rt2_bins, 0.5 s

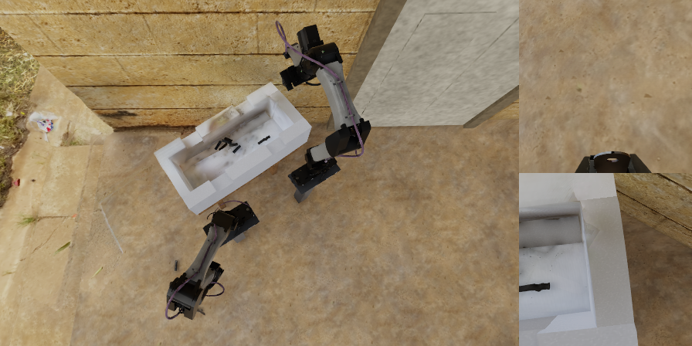R 270 -261 748, 45 -3 -89, -4 -100 1, 87. L -136 553 299, 3 83 -56, 86 -30 -40, 11. Camera -211 201 1585, 27 -17 -95, -54 -84 0

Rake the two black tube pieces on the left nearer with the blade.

0 128 128 128 128 128 128 6 131 148 158 85 105 185 255
